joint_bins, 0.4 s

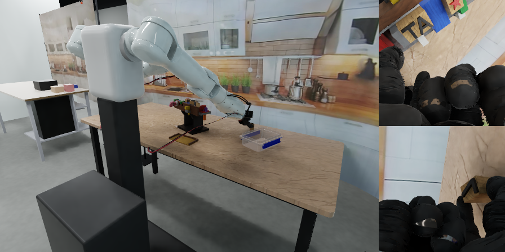R joints -36 -79 19 -7 -117 7 -13, 694 -323 44, 44 -61 -66, -81 -59 1, 30, tips -10 -128 194, -12 -171 193, 6 -121 124, 17 -127 123, 27 -118 106. L joints -144 81 154 -99 75 17 -83, 466 -66 253, 3 5 -100, 97 -24 2, 34, tips -9 115 197, -14 161 201, 3 115 136, 20 117 137, 34 114 113. Camera -528 -766 485, 75 57 -34, 60 -80 0

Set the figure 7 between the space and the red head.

128 128 128 128 128 128 128 57 130 126 127 130 131 127 128 128 128 128 128 128 128 128 128 128 128 128 128 128 128 128 98 128 128 128 128 128 128 128 128 128 128 128 128 128 128 128
